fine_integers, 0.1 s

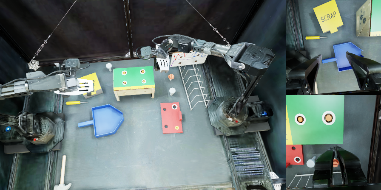R 255 -120 129, -2 33 -94, 100 1 -2, 0. L 111 232 209, 32 0 -95, -2 -100 -1, 58. Camera -287 -20 983, 42 -2 -91, -9 -100 -2
25469,-12045,12886,-20224,-20417,-3248,0,11071,23226,20929,-30982,272,-5055,5830

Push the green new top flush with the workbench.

25772,-11533,13244,-20195,-20428,-3469,0,11062,23232,20929,-30988,272,-5055,5900
